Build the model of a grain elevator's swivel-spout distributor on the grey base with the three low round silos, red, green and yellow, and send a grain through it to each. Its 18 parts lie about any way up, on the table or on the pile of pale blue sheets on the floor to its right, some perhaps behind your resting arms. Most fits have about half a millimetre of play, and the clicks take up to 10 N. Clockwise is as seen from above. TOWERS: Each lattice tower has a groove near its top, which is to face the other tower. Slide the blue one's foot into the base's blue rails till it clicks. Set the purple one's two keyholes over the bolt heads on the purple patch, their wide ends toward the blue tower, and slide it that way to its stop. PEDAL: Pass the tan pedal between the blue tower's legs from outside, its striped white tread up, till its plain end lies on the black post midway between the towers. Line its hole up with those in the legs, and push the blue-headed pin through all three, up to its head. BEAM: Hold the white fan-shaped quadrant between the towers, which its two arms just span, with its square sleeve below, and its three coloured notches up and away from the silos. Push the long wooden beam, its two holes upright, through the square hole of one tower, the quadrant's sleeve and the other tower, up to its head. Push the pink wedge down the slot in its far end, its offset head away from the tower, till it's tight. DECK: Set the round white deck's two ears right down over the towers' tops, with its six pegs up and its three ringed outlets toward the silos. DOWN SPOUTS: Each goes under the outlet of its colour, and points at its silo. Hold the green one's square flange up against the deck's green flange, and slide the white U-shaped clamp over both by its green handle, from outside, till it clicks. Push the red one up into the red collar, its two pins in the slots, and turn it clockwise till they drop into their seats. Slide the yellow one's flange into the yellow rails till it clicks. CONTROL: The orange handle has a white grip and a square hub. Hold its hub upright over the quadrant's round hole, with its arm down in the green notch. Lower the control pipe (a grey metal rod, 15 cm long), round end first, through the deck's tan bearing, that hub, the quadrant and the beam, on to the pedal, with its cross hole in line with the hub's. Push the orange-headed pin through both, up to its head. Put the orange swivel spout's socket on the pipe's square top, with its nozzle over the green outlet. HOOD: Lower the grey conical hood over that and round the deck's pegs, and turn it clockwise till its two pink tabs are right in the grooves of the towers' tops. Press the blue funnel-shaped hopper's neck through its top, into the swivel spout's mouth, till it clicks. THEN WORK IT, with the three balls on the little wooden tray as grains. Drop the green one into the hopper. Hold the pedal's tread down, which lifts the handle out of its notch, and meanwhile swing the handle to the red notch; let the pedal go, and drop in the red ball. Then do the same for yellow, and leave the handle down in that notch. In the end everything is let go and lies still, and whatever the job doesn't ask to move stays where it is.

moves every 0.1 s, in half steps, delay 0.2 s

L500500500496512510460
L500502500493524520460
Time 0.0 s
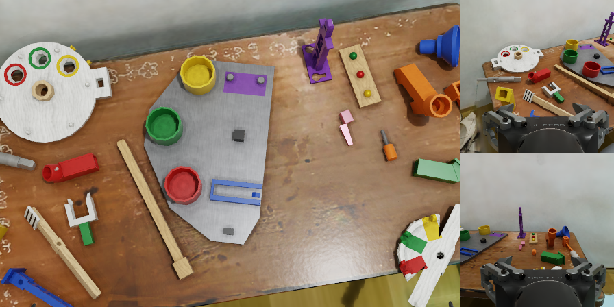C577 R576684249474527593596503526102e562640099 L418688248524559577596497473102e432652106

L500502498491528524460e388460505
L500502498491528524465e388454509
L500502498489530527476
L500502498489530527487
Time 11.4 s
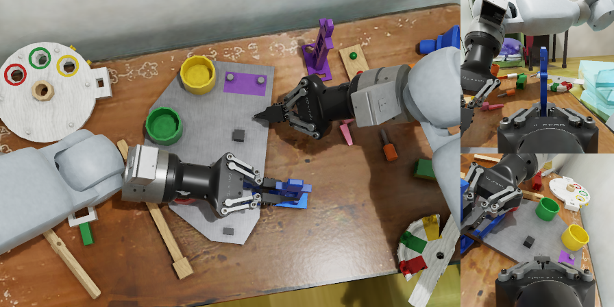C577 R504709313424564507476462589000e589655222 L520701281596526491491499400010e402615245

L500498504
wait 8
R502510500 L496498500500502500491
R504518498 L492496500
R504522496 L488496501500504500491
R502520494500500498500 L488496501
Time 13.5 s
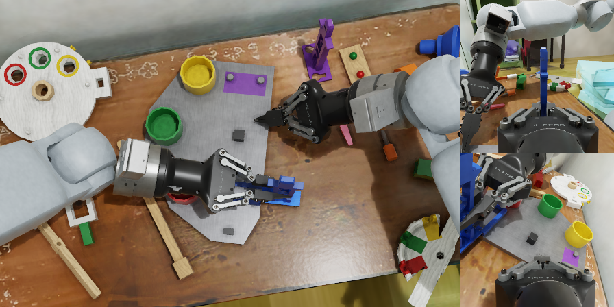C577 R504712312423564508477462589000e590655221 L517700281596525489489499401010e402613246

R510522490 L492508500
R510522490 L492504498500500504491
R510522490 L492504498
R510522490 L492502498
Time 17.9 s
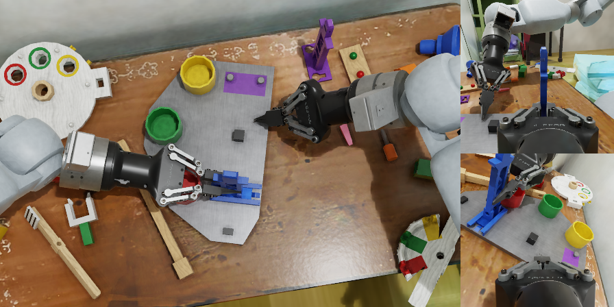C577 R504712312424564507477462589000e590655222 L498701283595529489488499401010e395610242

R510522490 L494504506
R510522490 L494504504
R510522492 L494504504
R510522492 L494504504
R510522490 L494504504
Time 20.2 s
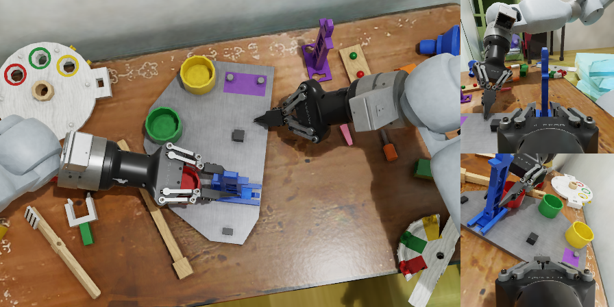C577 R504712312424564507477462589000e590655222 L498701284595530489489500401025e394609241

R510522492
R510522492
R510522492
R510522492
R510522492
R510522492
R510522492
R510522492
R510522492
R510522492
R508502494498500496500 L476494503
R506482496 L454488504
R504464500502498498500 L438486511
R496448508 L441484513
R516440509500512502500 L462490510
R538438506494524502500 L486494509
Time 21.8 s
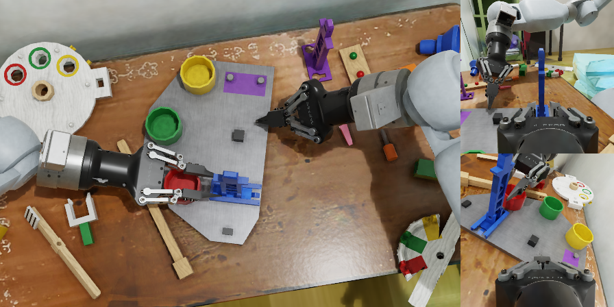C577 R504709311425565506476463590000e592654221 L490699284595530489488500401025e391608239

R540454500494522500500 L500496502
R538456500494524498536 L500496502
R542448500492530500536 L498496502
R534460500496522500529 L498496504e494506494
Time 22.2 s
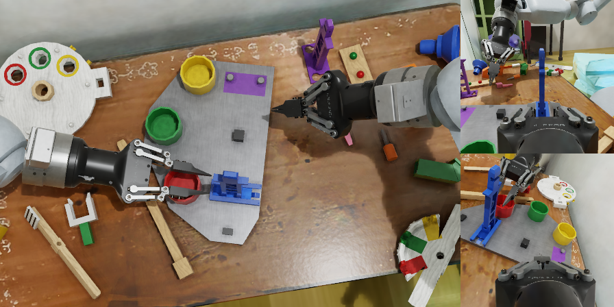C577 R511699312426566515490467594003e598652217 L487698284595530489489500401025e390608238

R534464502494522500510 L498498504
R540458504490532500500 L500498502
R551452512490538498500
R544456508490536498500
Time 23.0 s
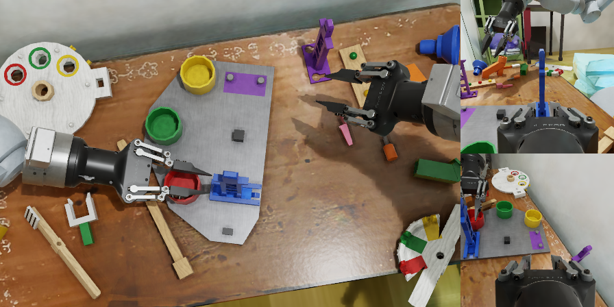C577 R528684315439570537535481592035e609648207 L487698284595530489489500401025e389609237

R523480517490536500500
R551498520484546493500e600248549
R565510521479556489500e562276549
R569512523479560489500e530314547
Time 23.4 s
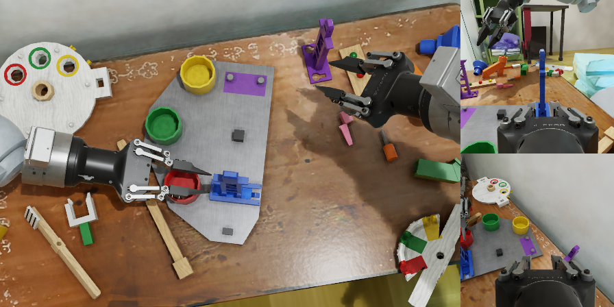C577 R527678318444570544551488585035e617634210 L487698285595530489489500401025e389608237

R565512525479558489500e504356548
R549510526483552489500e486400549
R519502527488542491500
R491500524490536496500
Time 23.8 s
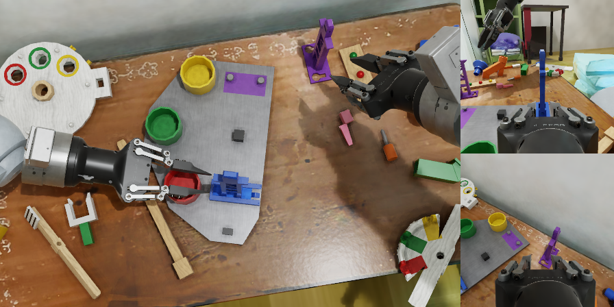C577 R535680322463578550578496563035e623607218 L487698285595530489489500401025e389608237

R483506525492534498500
R483508523492530500500e460484550
R483508517494520500500e468472542
R495500518498516496500
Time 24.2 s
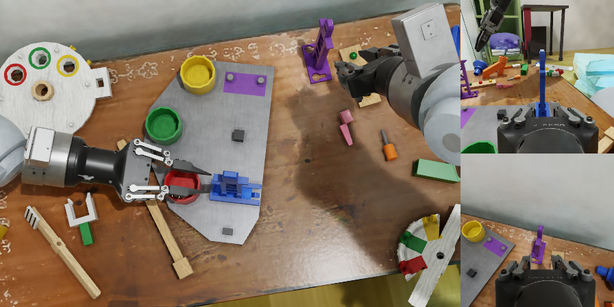C577 R535682326479583551592499539035e617602227 L487698285595530489489500401025e389608237

R493500514498514498500
R489502513496512500500e475474525
R491502512496510500500e475468525
R497498516500510498500
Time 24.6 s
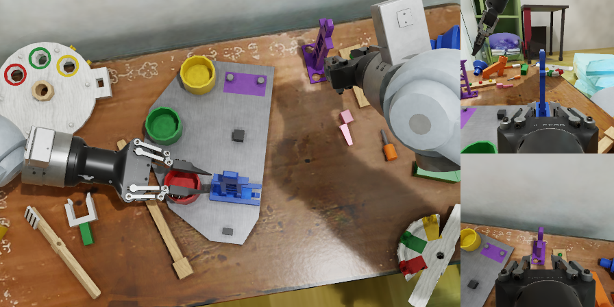C577 R533684327486586550596500528035e611599234 L487698285595530489489500401025e389608237

R495500514500512498500
R492500508498508500500
R494498506e488480511
R500496506e494480506
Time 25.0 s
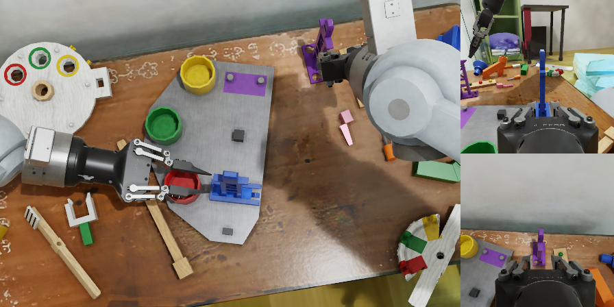C577 R532685329490587549598500521035e608596237 L487698285595530489489500401025e389608237

R500494506
R498494506
R496496504
R498496504
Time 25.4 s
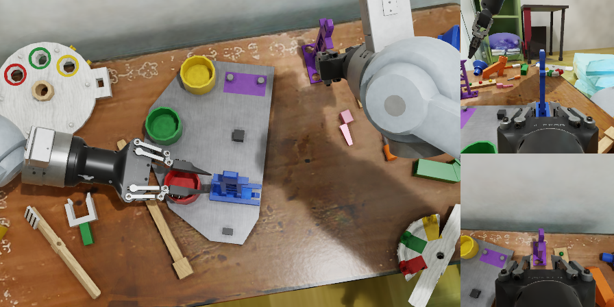C577 R531685329490587548598500520035e606594239 L487698285595530489489500401025e389608237

R498498502
R498498502
R498498502
R498498502
R498498502
R498498502
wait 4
R499524514
R497548526
R503546516
R503542512
R499538518e477500517
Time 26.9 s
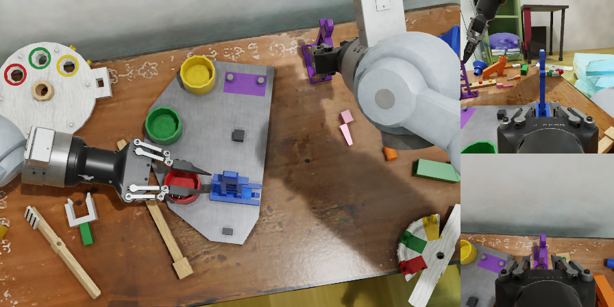C577 R531689333490586549598500520035e604596241 L487698285595530489489500401025e389608237

R498534510e479492515
R504526510
R501522514
R499526512
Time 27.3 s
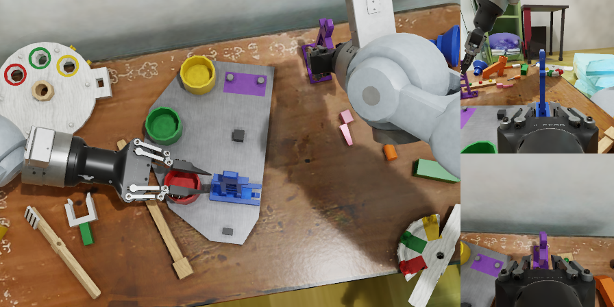C577 R530696335490587549598500520035e600597243 L487698285595530489489500401025e389608237

R500526508
R502516504
R502512502e488488509
R498514502e486486509
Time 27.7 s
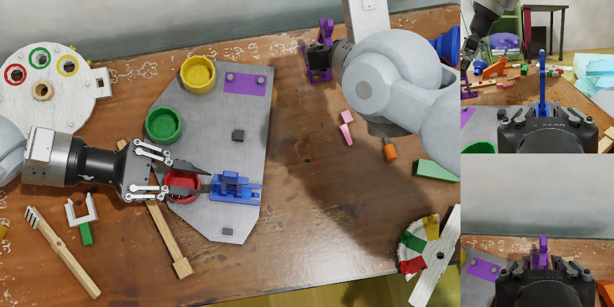C577 R530699338490587549598500520035e598598245 L487698285595530489489500401025e389608237

R500514506
R502514508
R502514506
R502512500500500500465
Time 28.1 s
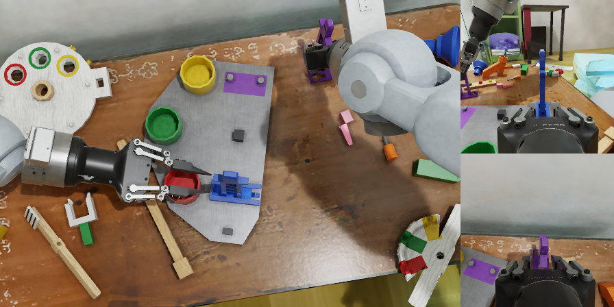C577 R529701339490587549598500520035e596596246 L487698285595530489489500401025e389608237

R500508498500500500465
R500506496500500500475
R500506496498500500491
R502506496498500498490e496494502
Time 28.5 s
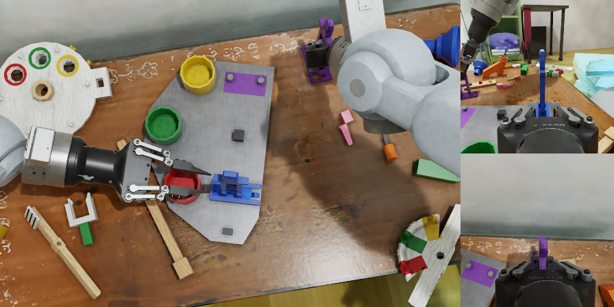C577 R529702340490586549598500520010e595597247 L487698285595530489489500401025e389608237

R502506496498500500490
R502504494
R502506494
R502506494
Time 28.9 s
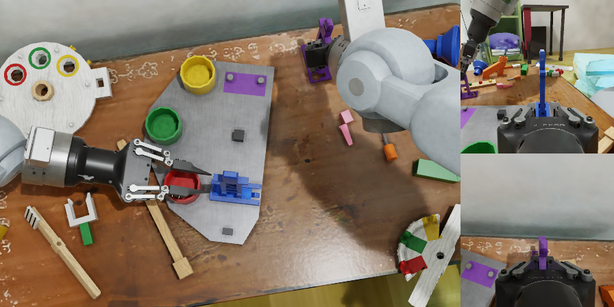C577 R529702340490586549598500520010e595596247 L487698285595530489489500401025e389608237

R502506494
R502506494
R502506494
R502504496
R502504496
R502504496
R502504496
R502504496
R502504496
R502504496
R500476496 L491496522502488510500
R500446496 L484494545507478522500
R492436504504484500490 L481484555511476525500
R483438513506470500490 L485482553511478525500
R478454505504464500490 L481482555511476525500
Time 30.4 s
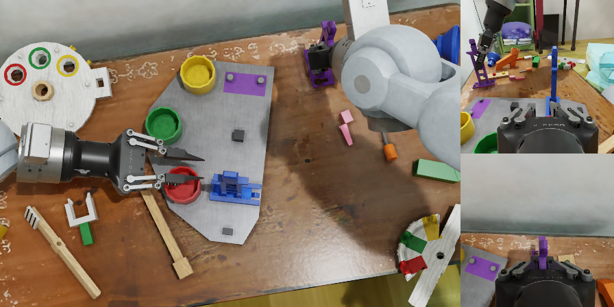C577 R529698338489588547597501522010e596594246 L484698292592540501500503400025e386602235

R472460505504462500490 L481482557511476525500
R468466504504464500490e486450503 L483484553511476523500
R466468506504464502490e476446509 L484484551511476523500
R464470506504462500490 L484488545509478526500
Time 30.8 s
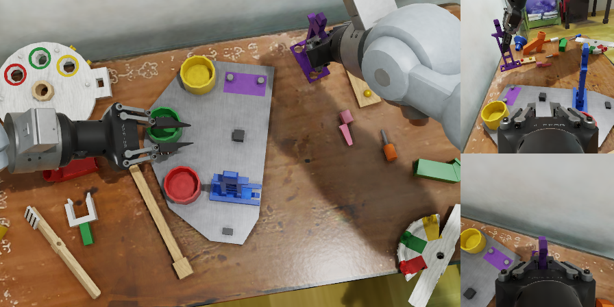C577 R524691337476587543588501547010e598588245 L479695304581556521516513402025e383591233

R464476508504462498490 L488488541509478526500
R456482504504462500490 L493490530511478525500e504474498
R452484502504464500490e457470518 L497492520511478525500e506480502
R454490504504464500490e451470520 L506492506507488514500
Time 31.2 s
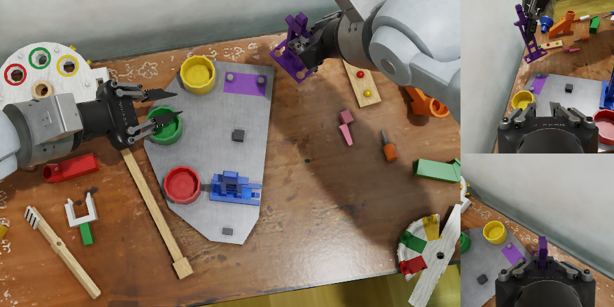C577 R516688335465587534572501570010e593581247 L475693315563567539530524408025e384584232

R456494504506460498490 L512494497
R462500506506462500490
R462504504504464500490
R476504505502478500490
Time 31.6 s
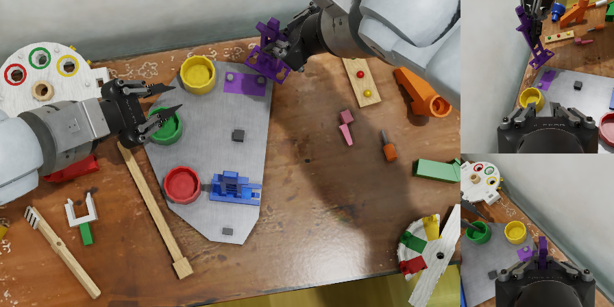C577 R507688333456586524550501587010e585578250 L475692316554571546535531411025e384582232

R480506507502480500490
R480508505504476500490
R478510505504478500490
R486504507502486500490
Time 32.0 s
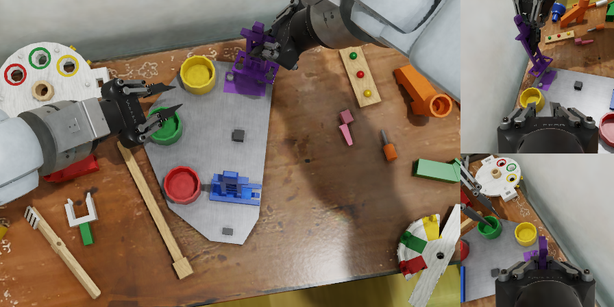C577 R502690332452586516532501595010e579580253 L475692316554571546535531411025e384582232

R490504506502488500490
R490504506504488502490
R490506504502486502490e492524506
R492506504502486500490e492526506
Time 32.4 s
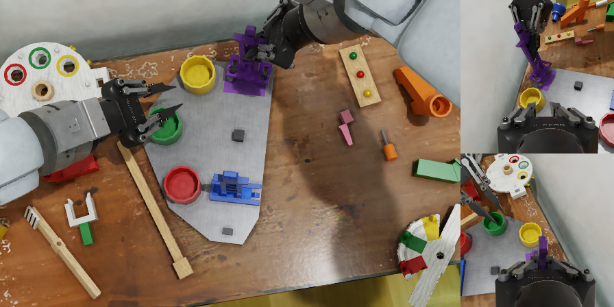C577 R500692332451586511522500598010e575582255 L475692317554571546535531411025e384582232

R486504509502488502490
R484502507502488502490
R490500506502492500490
R494496506
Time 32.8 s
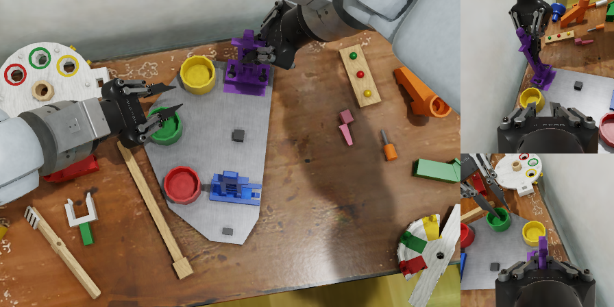C577 R499695331450586506513501599010e574586256 L475692316554571546535531411025e384582232

R496496506
R496494506
R494494504
R494494504
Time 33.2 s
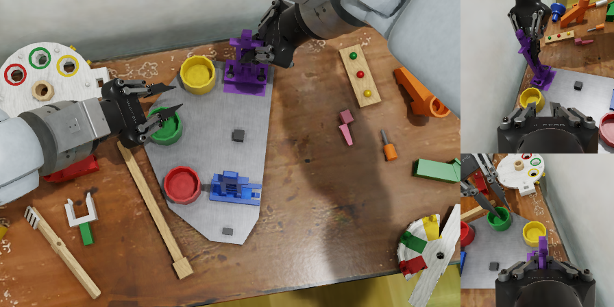C577 R499695331450586505511501599010e572587256 L475692316554571546535531411025e384582232

R494494504
R494494504
R494494504
R494494504
R496496504
R498496504
R500498504
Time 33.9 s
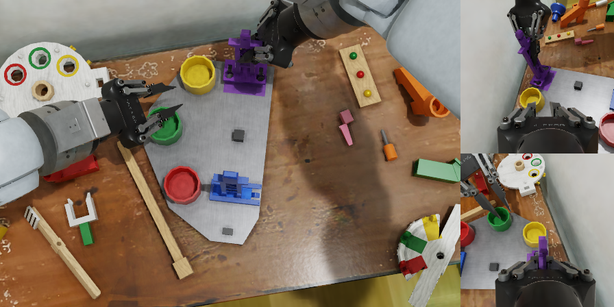C577 R498695331450586505511500599010e572587256 L475692316554571546535531411025e384582232

R500498504
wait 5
R500502498
R502504496
R504506494500502500490
R506508494
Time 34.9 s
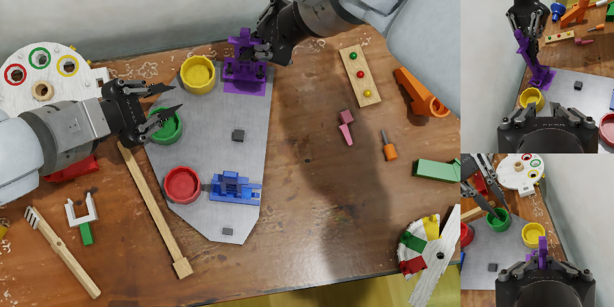C577 R498695332450586506511500599010e572587256 L475692316554571546535531411025e384582232

R504508496
R502508498
R502508498e512514497
R504508498e514514497
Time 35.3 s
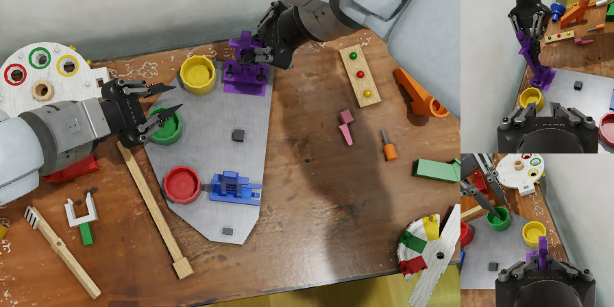C577 R498696331450586506511499599010e573587256 L475692316554571546535531411025e384582232

R502504500
R502504502
R500504500
R498504496
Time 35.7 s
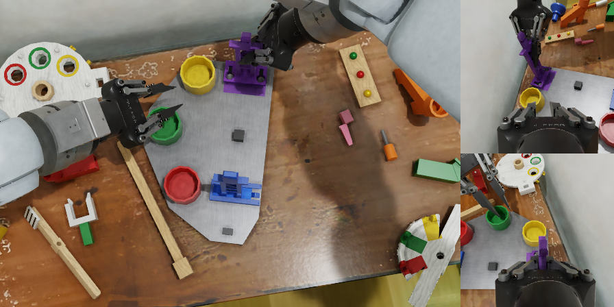C577 R499696332450586506511499599010e574589256 L475692316554571546535531411025e384582232

R500504494
R502504492
R504504496
R506504502
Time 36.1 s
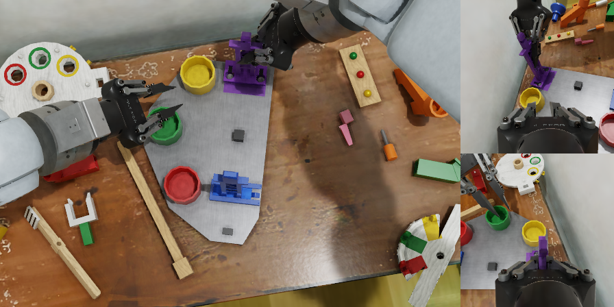C577 R498697331450586506511499599010e574589256 L475692316554571546535531411025e384582232

R504504502e510512498
R502508498e510514498
R500508498
R500510498
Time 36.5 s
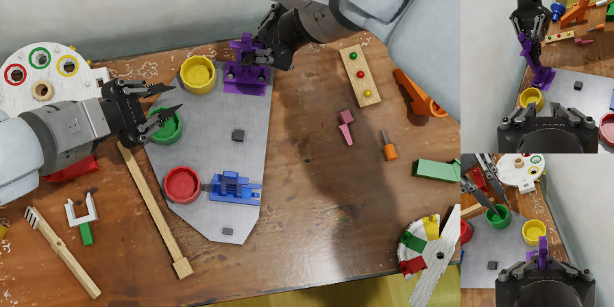C577 R499697331450586506511499599010e574590256 L475692316554571546535531411025e384582232

R500508498
R500508498
R500508498
R500508498
R500508498
R500508498
R500508498
R500508498
R500508498
R500508498
R500508498
R500508498
R500508498
R500504498
R500498498
R500494500
R500488500
R500492500
